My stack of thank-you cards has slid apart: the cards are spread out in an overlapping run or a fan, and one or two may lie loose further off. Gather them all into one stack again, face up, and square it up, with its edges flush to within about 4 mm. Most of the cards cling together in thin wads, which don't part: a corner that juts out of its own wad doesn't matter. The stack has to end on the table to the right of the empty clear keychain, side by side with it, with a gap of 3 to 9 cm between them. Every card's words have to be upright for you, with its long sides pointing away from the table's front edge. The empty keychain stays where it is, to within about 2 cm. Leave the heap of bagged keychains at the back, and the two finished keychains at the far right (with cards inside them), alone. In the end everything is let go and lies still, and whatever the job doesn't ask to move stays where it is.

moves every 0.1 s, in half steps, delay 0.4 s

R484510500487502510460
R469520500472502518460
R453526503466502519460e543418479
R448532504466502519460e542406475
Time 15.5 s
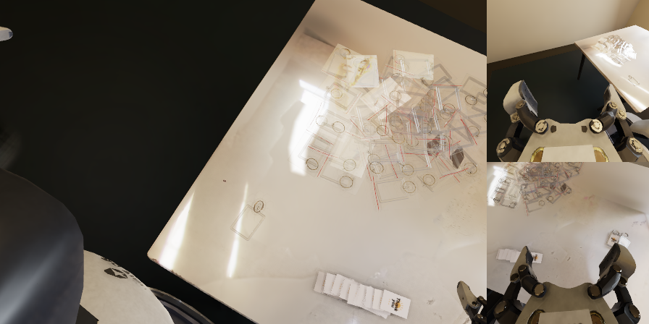C566 R600702286518559579598497479127e541699186 L401662393579528555558498418126e350703306

R446546499463502519460
R447548498462504521471
R448542501463504519487e538348498
R453542497465504518500e530480543
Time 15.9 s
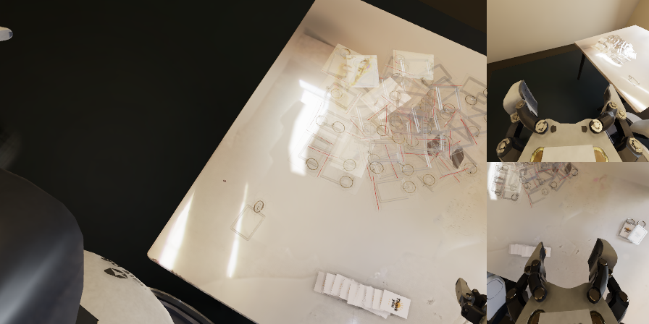C566 R591706286511575565597507476070e547687184 L401662393579528555558498418126e350703306

R444552498456504518500
R428558508457504524500e529594591
R463540498470500509500e515658564
R471530494479506513500e508668543
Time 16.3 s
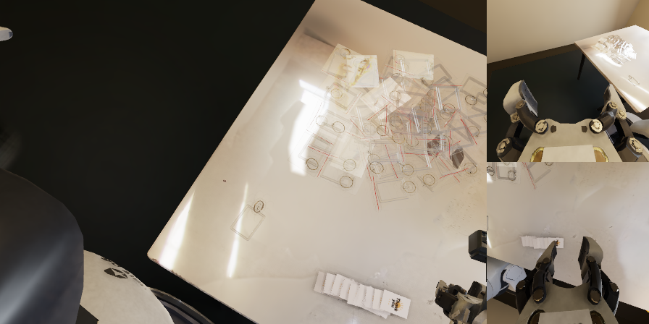C566 R583713285503588547594513470042e555666184 L401662393579528555558498418126e350703306

R467528493477508515500e508634543
R465528492474510515500e508604543
R465526495479508513500e508576540
R477516502489502507500e502558525
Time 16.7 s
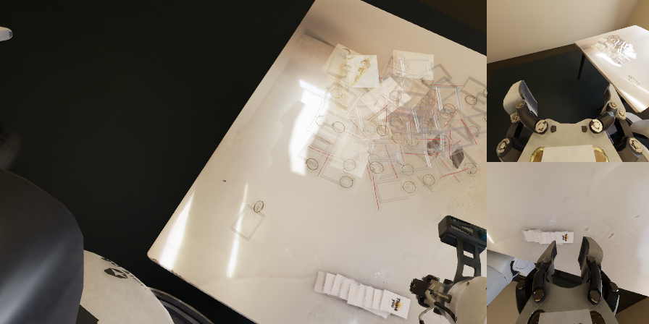C566 R574719287494595530593516467042e559655193 L401662393579528555558498418126e350703306

R487508500491502505500e505534522
R486504501488502505500e505522528
R486504501486502507500e507510529
R486506501486502507500e507498529
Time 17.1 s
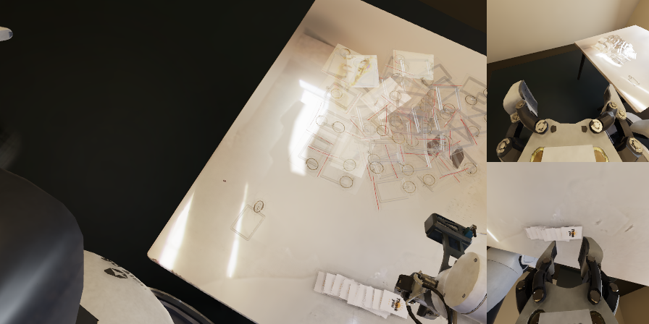C566 R568723286488598517590518461042e562661199 L401662393579528555558498418126e350703306

R487508500486502507500e507488529
R488506498488502505500
R498502499487542503500
R500500500485582503500
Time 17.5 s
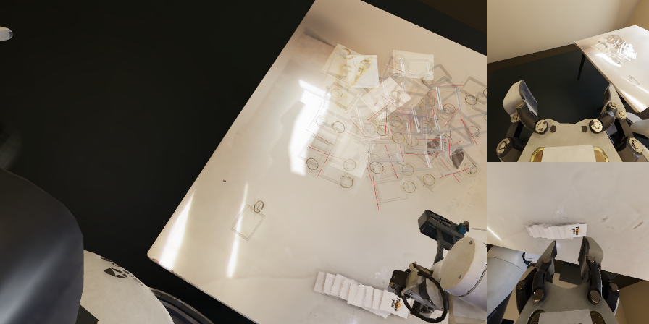C566 R566724286484598509589518458042e563660203 L401662393579528555558498418126e350703306

R500500500483594504500
R500500500483594504500
R500500500483594504500
R517500486473614501500e450264567
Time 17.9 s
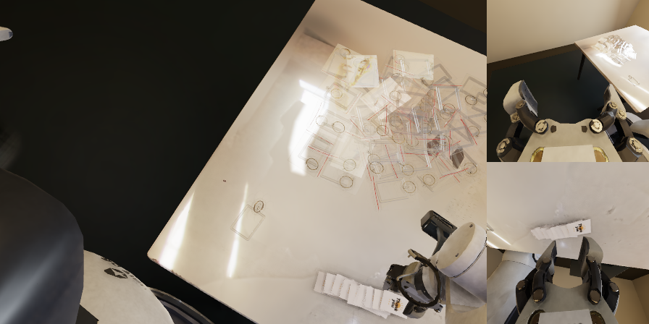C566 R564725286482598504571516431042e563657207 L401662393579528555558498418126e350703306

R540498468464644496500e432268576
R562496453455672494500e413272586
R577494442456656490500e417308569
R592490436459636484500e426344548
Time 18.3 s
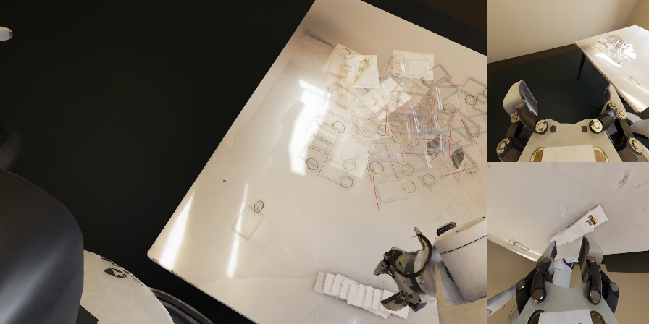C566 R557725292475597507539517410042e563647211 L401662393579528555558498418126e350703306

R597488432463614482500e436378533
R586486436470586483500e449408520
R565488447479556488500e465442510
R535494470489522491500e483474502
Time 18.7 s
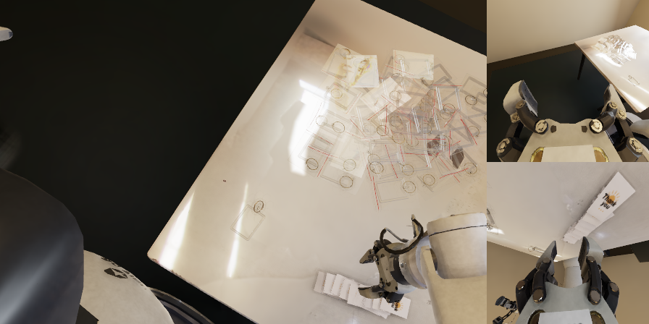C566 R554726294472596509503510401042e558630219 L401662393579528555558498418126e350703306

R509498492
hold
hold
hold
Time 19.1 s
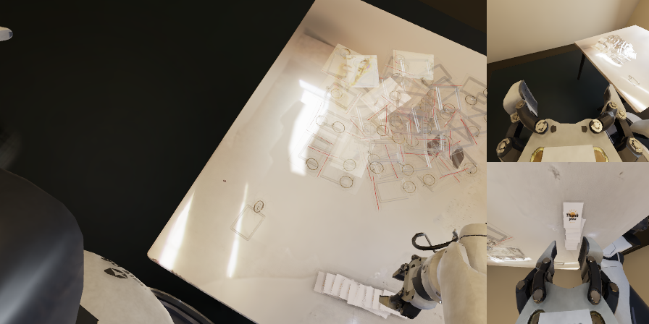C566 R564725286482598504467498406042e553619222 L401662393579528555558498418126e350703306

R498520496
R495538493
R497552487e497502532
R501554486e495498540
R507542485
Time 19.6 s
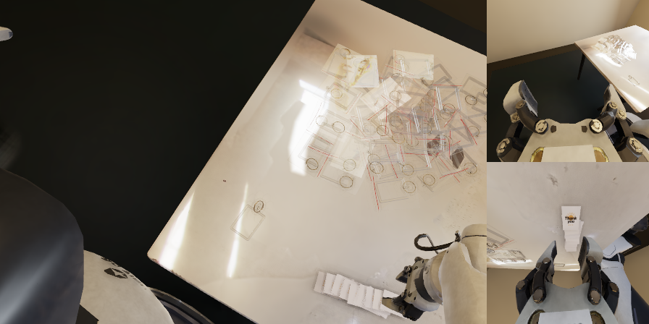C566 R565725286483598505467499406042e552619223 L401662393579528555558498418126e350703306

R506528489498500496500
R507516495e490490525
R502512494e486486530
R504508493497500500491
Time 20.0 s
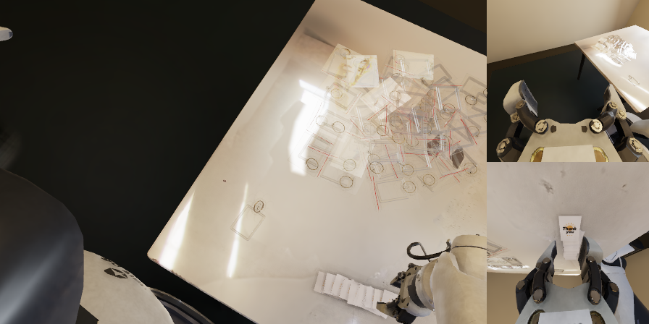C566 R564735285482598504467498406042e552619228 L401662393579528555558498418126e350703306

R504504495499500502491
R504502498500500500476
R504502498498500499481e488490521
R471470510500492500488e467464524
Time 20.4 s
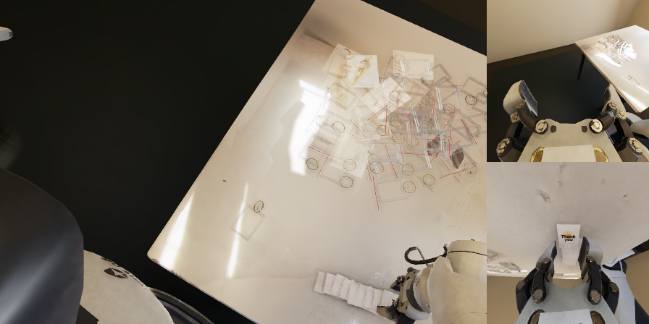C566 R565737284484599504467499406039e550618232 L401662393579528555558498418126e350703306

R442438520498484499500
R457450521500488500500
R485480511
hold
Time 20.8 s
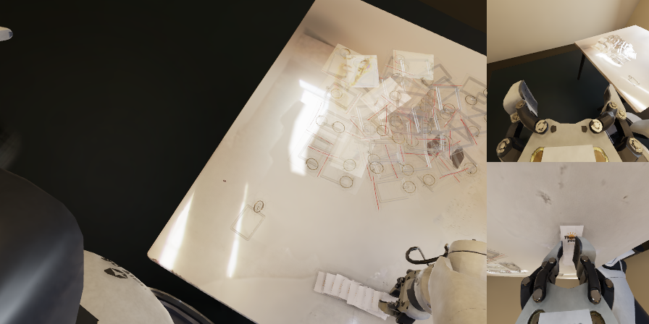C566 R564735284484599503469498405016e548616233 L401662393579528555558498418126e350703306

hold
hold
R509502495502504501525
R520504488502506501525
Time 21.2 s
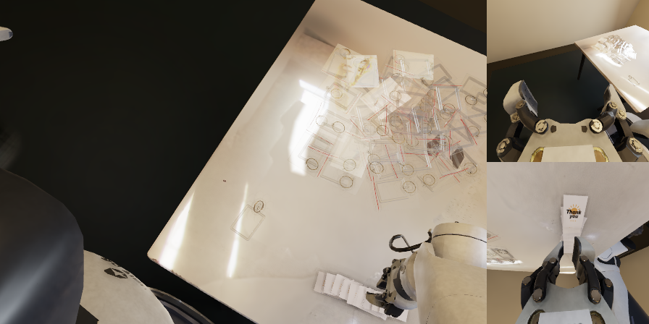C566 R558729287484599502474498403016e544611234 L401662393579528555558498418126e350703306

R524506486500506500517
R519504490e489494514
R515504491500504500500e486490520
R515504489
R513504490
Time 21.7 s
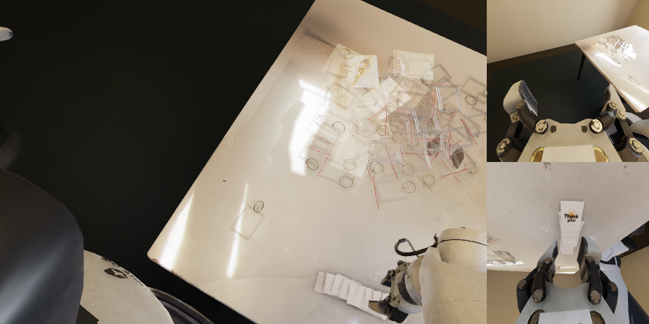C566 R561730285483599503471498404040e545611234 L401662393579528555558498418126e350703306

R514504493502502501500
R512504495e493498512
R507502495e490494515
R503502497
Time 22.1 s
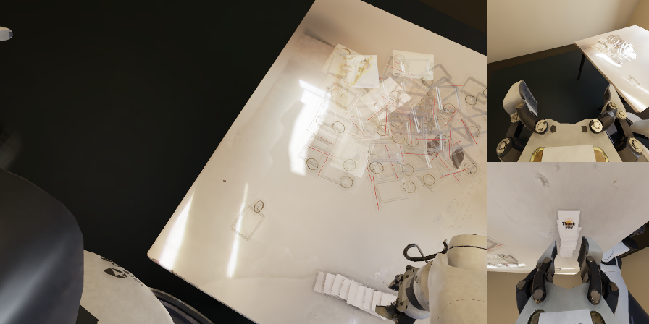C566 R563730283483599503470498405040e544611236 L401662393579528555558498418126e350703306

R500502500
hold
hold
R497516500
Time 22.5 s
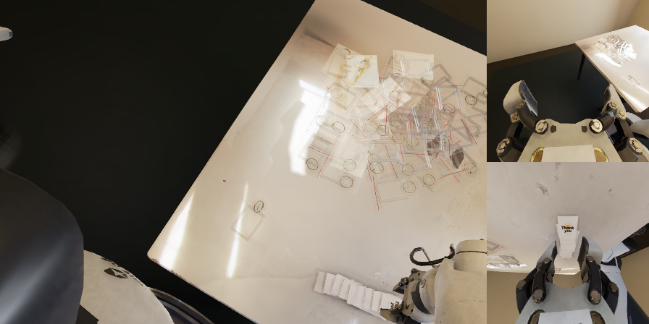C566 R565730282483598504469498405040e543611237 L401662393579528555558498418126e350703306

R494532501
R496532499498502499500
R497524500500502497500
R500516500
R500510500
R500506500500500500494
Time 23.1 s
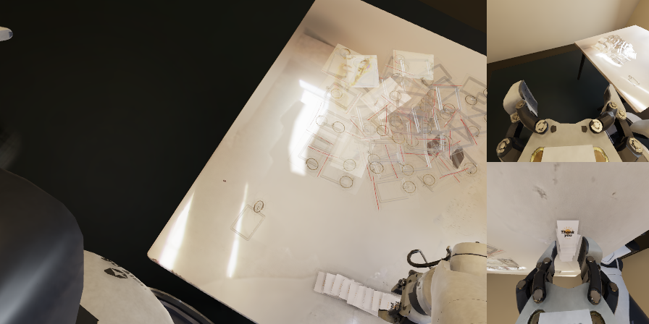C566 R564735283483599504468498405040e544612238 L401662393579528555558498418126e350703306

R504502501500500500493
R502500501500500500477
R502500501500498500480
R470468514500490500487
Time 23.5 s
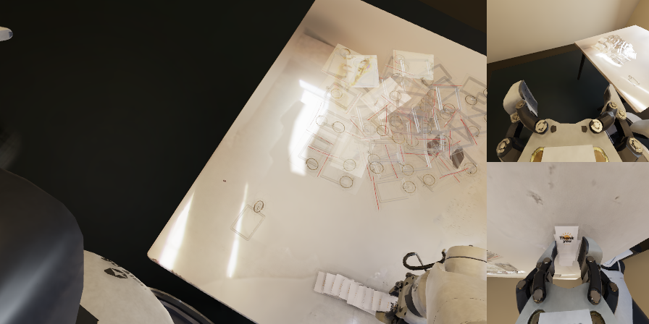C566 R565737282484599504468499405039e545614239 L401662393579528555558498418126e350703306

R439434527500484500488
R454446524503488500488
R484480510
Re492496506
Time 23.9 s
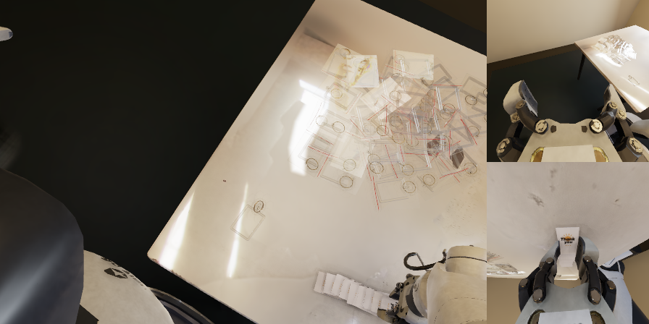C566 R563736282484599503470498405029e544612239 L401662393579528555558498418126e350703306

Re494498508
hold
hold
hold
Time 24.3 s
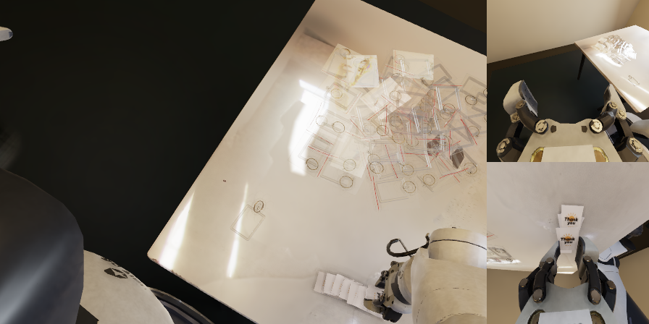C566 R557729286484599503475499403029e539608239 L401662393579528555558498418126e350703306

R488500508501484498490
R476500516504468495490
R460500527505462494490
R453500529504462495490
R450498532504460495490
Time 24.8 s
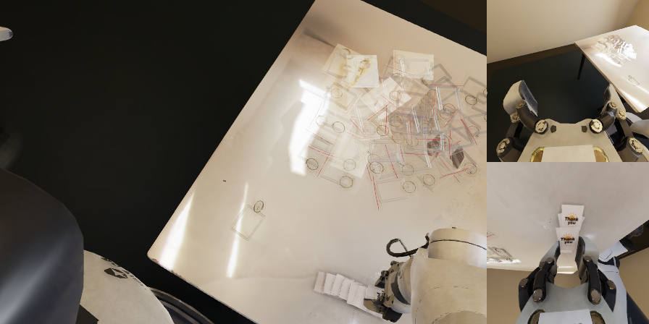C566 R557729286485599503479499402029e538607240 L401662393579528555558498418126e350703306

R452500533504460495490
R449502530504462495490
R450502529504462495490
R450502529504460495490
